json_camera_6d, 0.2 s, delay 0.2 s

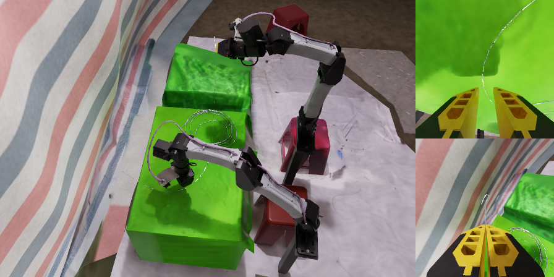R 41 -335 1238, -77 -16 62, 63 -3 77, 0. L -98 166 1314, -2 60 80, -51 -69 50, 23. Camera 1192, 0 -61 -80
{"right": {"position": [0.041, -0.335, 1.238], "rotation": [0.104, -0.987, -0.118, 0.634, -0.026, 0.773], "gripper": 0.000}, "left": {"position": [-0.098, 0.166, 1.314], "rotation": [-0.858, 0.402, -0.319, -0.513, -0.695, 0.504], "gripper": 0.023}}

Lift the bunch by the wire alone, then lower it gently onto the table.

{"right": {"position": [0.041, -0.335, 1.238], "rotation": [0.104, -0.987, -0.118, 0.635, -0.026, 0.772], "gripper": 0.000}, "left": {"position": [-0.092, 0.172, 1.320], "rotation": [-0.858, 0.414, -0.303, -0.513, -0.675, 0.530], "gripper": 0.023}}
